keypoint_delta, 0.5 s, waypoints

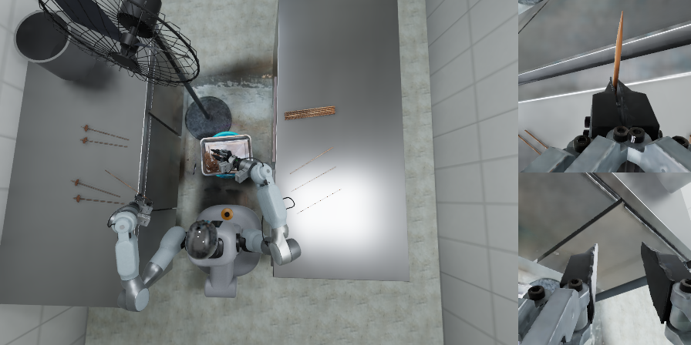R -239 1153 232, -84 36 41, 2 -72 69, 29. L -647 1264 25, -23 87 44, -52 28 -81, 1. Camera 2109, 0 99 11, 100 0 0

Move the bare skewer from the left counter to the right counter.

R500500500500503497500496503 L589395571628497511620490501
